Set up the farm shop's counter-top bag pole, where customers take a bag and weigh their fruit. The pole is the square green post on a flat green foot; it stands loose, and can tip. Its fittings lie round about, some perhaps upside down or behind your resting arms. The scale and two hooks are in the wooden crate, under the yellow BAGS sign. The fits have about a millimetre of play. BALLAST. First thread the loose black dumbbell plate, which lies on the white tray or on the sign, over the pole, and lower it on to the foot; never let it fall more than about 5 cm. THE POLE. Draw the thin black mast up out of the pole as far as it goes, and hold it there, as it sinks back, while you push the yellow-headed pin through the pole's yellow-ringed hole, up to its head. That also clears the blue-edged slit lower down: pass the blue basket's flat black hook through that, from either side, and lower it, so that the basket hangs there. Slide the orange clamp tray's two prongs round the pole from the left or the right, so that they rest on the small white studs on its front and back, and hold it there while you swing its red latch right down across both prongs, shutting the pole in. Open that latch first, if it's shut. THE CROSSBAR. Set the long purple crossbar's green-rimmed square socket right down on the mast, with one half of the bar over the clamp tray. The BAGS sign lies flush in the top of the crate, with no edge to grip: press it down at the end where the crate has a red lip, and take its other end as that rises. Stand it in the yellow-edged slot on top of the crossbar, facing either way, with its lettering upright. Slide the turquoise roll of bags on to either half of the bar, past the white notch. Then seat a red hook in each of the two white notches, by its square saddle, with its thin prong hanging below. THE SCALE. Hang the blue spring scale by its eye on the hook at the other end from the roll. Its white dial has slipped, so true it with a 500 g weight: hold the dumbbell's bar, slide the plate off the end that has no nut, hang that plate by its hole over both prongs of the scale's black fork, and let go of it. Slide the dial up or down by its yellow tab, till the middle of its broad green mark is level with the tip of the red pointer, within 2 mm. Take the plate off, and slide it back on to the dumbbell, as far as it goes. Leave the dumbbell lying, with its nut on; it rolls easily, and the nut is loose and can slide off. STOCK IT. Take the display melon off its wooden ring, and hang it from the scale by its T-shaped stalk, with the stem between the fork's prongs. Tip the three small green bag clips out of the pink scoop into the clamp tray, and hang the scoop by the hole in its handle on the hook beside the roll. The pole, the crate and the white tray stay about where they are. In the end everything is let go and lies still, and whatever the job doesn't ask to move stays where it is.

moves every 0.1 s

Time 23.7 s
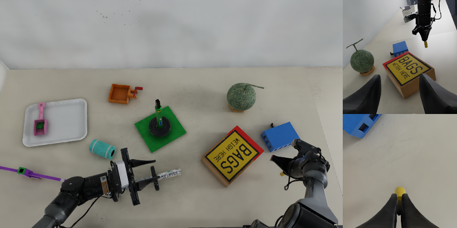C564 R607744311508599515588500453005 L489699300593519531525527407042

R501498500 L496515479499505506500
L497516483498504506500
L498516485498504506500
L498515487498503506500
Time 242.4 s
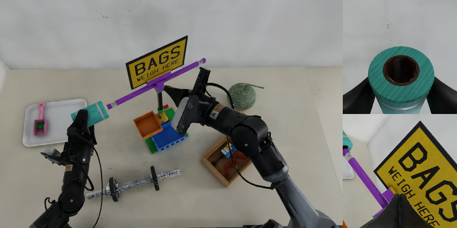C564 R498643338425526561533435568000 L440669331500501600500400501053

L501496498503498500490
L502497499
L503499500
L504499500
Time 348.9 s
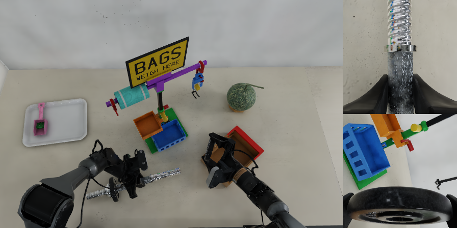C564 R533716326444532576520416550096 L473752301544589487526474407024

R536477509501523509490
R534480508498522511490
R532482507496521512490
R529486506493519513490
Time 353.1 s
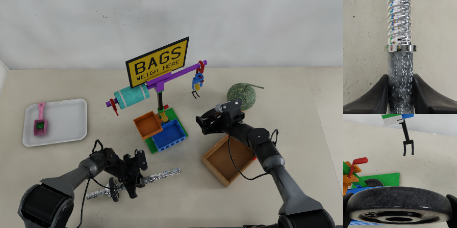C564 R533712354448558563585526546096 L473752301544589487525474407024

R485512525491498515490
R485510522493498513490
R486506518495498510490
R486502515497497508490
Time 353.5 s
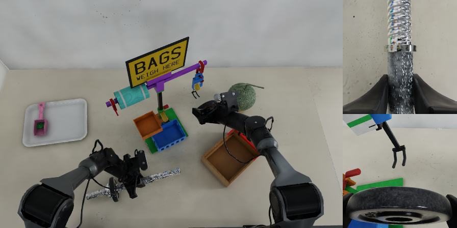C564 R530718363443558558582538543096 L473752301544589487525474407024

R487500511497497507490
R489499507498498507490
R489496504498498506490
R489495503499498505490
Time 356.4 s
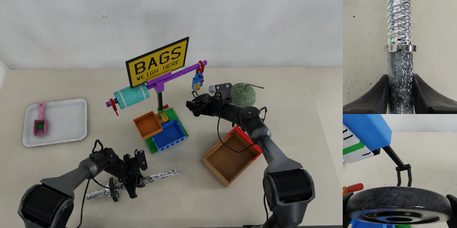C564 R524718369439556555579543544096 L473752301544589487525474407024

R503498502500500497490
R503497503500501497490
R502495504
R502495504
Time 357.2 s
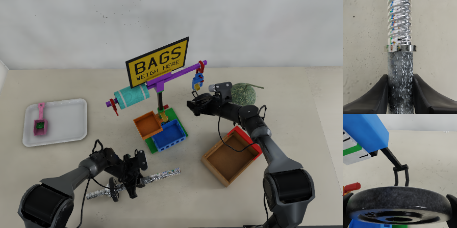C564 R525718370440558555580541543096 L473752301544589487525474407024

R501499501
hold
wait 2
R498500504
R495500507500499500490
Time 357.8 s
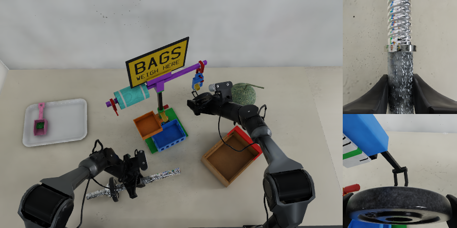C564 R525717371441558556581541543096 L473752301544589487525474407024

R494500511
R493504512
R493506512
R494507513
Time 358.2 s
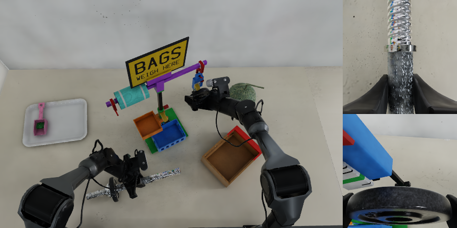C564 R523716375440557556580541544096 L473752301544589487525474407024

R495506511
R496505509
R497505506
R498505504
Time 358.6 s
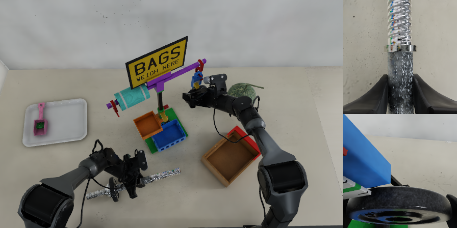C564 R521717377440557556580541544096 L473752301544589487525474407024

R499508503
R499509502
R499512501
R499513500
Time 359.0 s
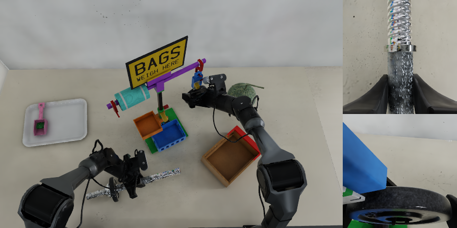C564 R521718377440558555580541544096 L473752301544589487525474407024

R499516499
R500519499
R501520499
R501517499
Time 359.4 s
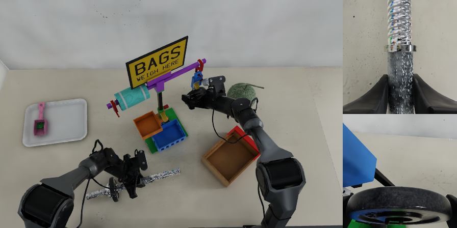C564 R521721378440557556580540545096 L473752301544589487525474407024

R501515498
R501516498
R501517498
R501518498
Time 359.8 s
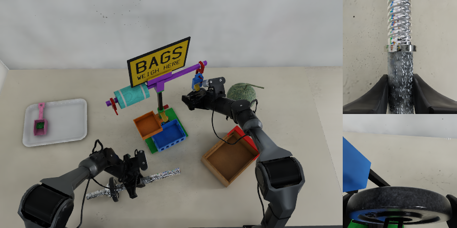C564 R521723378440557556580540545096 L473752301544589487525474407024

R501516498
R501515497
R501514497497499500490
R501514497497499500490
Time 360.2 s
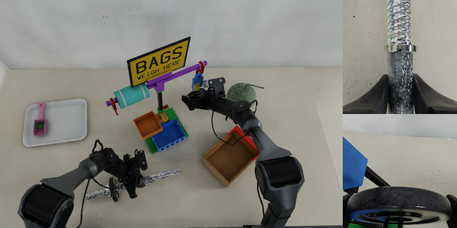C564 R521723378440556557580540545096 L473752301544589487525474407024

R501514497497499500490
R501513496497499500490
R501511496497500500490
R501509497
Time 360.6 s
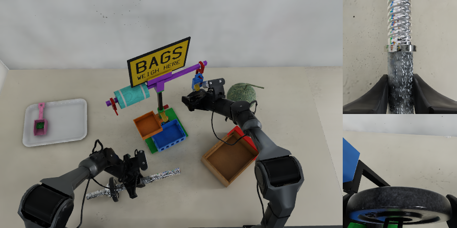C564 R521724378440557556580540544096 L473752301544589487525474407024

R500507498
R500506498
R501505498
R501504499
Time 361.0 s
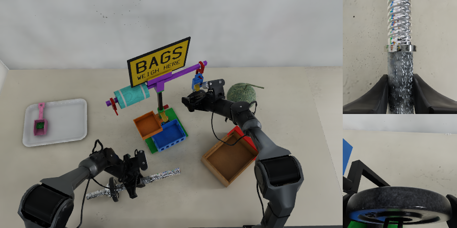C564 R521725377440557556580541544096 L473752301544589487525474407024

R501502499
R500502500
hold
R500504500
R500507500
R500506500500499500514
R500505500500499499509
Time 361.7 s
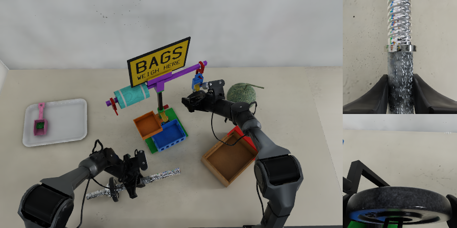C564 R521726377440557556580542544100 L473752301544589487525474407024

R500504499500500499508
R500504499
R500504499
R500504499
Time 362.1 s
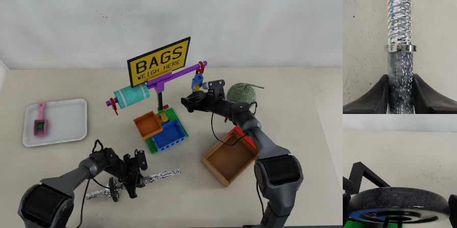C564 R521726377439557556580542544104 L473752301544589487525474407024

R506504490
R512503481
R516501475
R517496474
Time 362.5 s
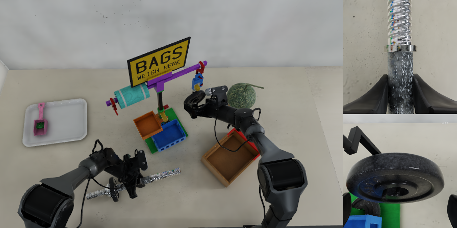C564 R525729371441559555580541543104 L473752301544589487525474407024

R521503475499502496500
R525512477496505491500
R522513483495505490500
R527516488496508486500
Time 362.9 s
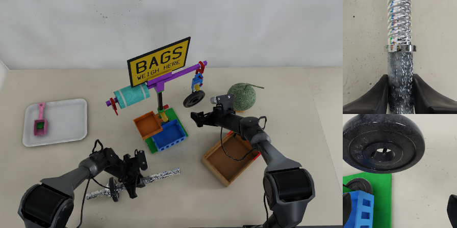C564 R532732364448565555585535539104 L473752301544589487525474407024

R532518491496510483500
R537514496499513480460
R539510499502514480460
R537499505508514481460
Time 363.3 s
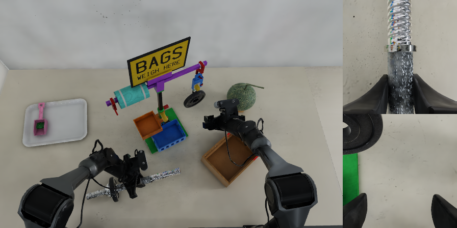C564 R543737362470575559595517527063 L473752301544589487525474407024

R536490509512513482466
R530478513517511485480
R525470515520509487494
R515462515524506491500
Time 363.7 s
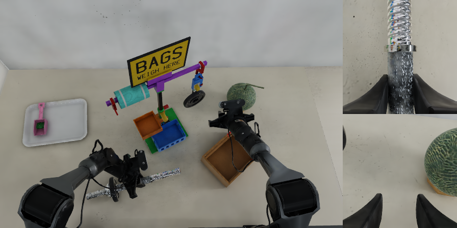C564 R553732366490567573599497517037 L473752301544589487525474407024

R507458514526503494500
R494453512527498498500
R487450510527495500500
R479449505526493504500
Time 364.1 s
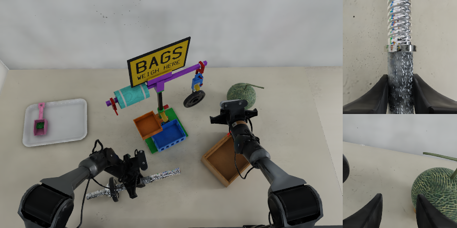C564 R552720369491546588598490516037 L473752301544589487525474407024

R473450501526490506500
R467452495524487508500
R463454491522485509500
R459456486519482510500
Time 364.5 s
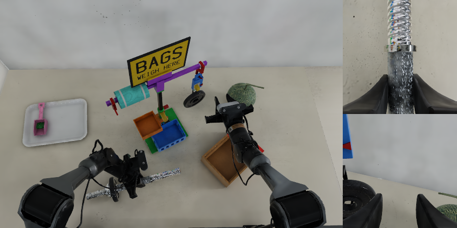C564 R543707368477524594596493526037 L473752301544589487525474407024

R457459483518481510500
R463467485513483509500
R471476488510487507500
R478482491506490506500
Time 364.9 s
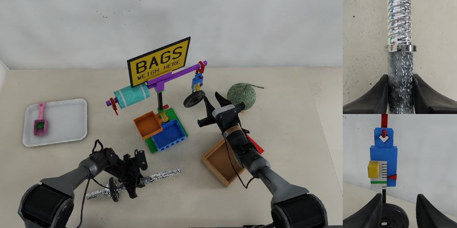C564 R533699365460510591591496540037 L473752301544589487525474407024

R483485493505493505500
R485487494504494504500
R487487495505494504500
R487487495505494504500
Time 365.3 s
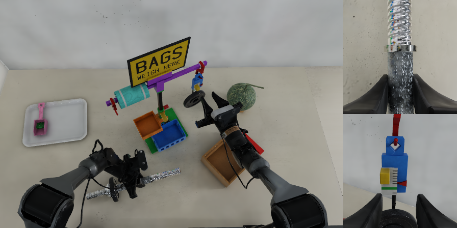C564 R530697363456507590590498544037 L473752301544589487525474407024

R487487495505494504500
R487489496504495503500
R490491497503496503500
R492493498502497502500
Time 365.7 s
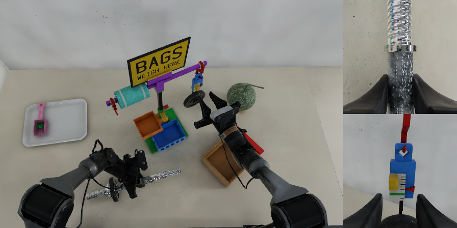C564 R528696363453504588588499547037 L473752301544589487525474407024

R494493499502497502500
R494493499502497502500
R494493499502498502500
R494493499503498502500
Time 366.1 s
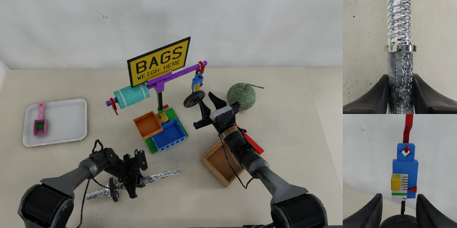C564 R527696362452504588588500548037 L473752301544589487525474407024

R496493500502498501500
R498495500
R498498500
hold
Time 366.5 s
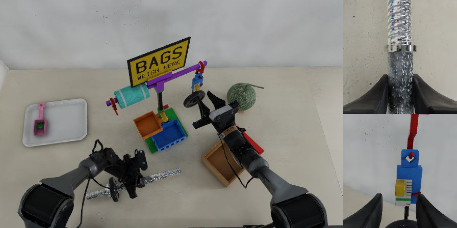C564 R526694362451502587587500549037 L473752301544589487525474407024

hold
hold
R497500507501500501500
R494500513
R494501512
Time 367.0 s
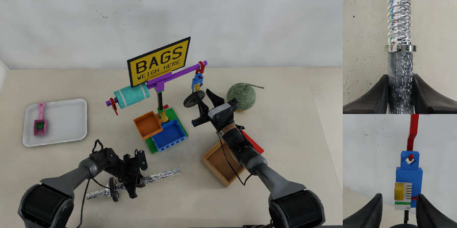C564 R525694364450501587587500550037 L473752301544589487525474407024

R494501511
R495501511501499501500
R496500511
R496500509
